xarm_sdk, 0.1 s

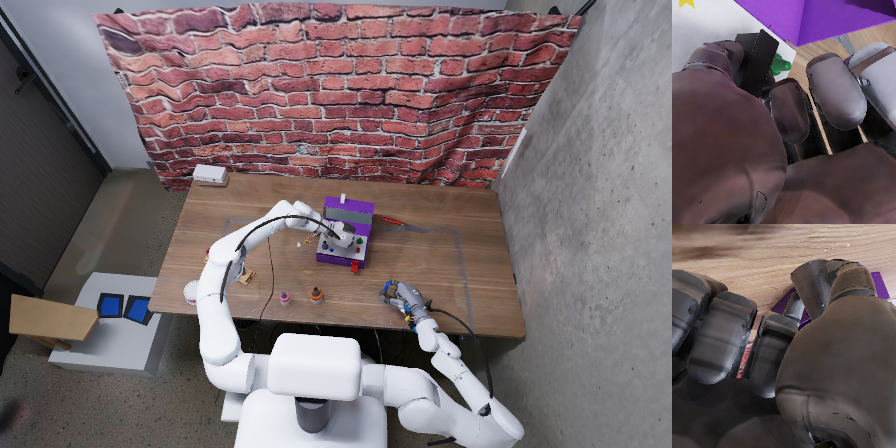R 434 -203 62, 22 61 -76, -95 31 -2, 24, tips -58 -148 233, -57 -181 234, -28 -144 134, -8 -148 132, 10 -153 129. L 633 -28 127, 69 -6 -72, -10 -99 -1, 11, tips -62 155 215, -63 176 216, -32 146 134, -10 144 129, 6 152 117. Camera -191 -40 1440, 56 3 -83, 8 -100 2
right.set_servo_cartesian([433.9, -202.6, 61.8, -178.4, 40.1, -107.3])
right.set_gripper_position(215)
right.move_thumb(-58.0, -148.1, 232.7)
right.move_index(-56.7, -181.0, 233.8)
right.move_middle(-28.4, -144.4, 133.8)
right.move_ring(-8.1, -148.3, 132.2)
right.move_little(10.3, -153.2, 129.4)
left.set_servo_cartesian([633.0, -28.2, 126.7, -179.2, -44.1, -6.4])
left.set_gripper_position(100)
left.move_thumb(-62.3, 155.3, 215.3)
left.move_index(-63.3, 175.5, 216.3)
left.move_middle(-32.4, 145.7, 134.5)
left.move_ring(-10.2, 143.9, 129.2)
left.move_little(5.9, 151.6, 117.1)

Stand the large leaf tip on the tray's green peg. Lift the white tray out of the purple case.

right.set_servo_cartesian([451.9, -220.7, 83.8, -176.4, 46.8, -113.0])
right.set_gripper_position(0)
right.move_thumb(-58.0, -148.0, 232.7)
right.move_index(-56.6, -180.8, 233.7)
left.set_servo_cartesian([624.9, -33.5, 148.4, -179.5, -44.8, -5.6])
left.set_gripper_position(0)
left.move_index(-63.2, 175.3, 216.3)
